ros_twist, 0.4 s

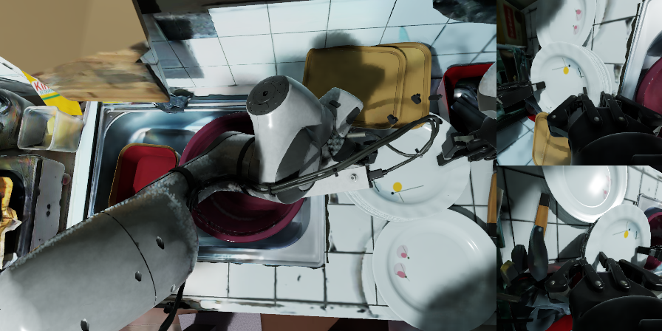R 543 -441 190, -15 31 -94, -1 95 32, 39. L 534 -254 183, -10 -48 -87, -5 87 -48, 31. Camera 358 -130 916, 24 15 -96, 2 -99 -14

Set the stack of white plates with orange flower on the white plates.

right_twist: {linear: {x: -0.058, y: -0.016, z: 0.023}, angular: {x: 0.01, y: 0.00, z: 0.28}}
right_gripper: {position: 0.000}
left_twist: {linear: {x: -0.105, y: -0.024, z: 0.024}, angular: {x: 0.01, y: 0.00, z: 0.28}}
left_gripper: {position: 0.000}
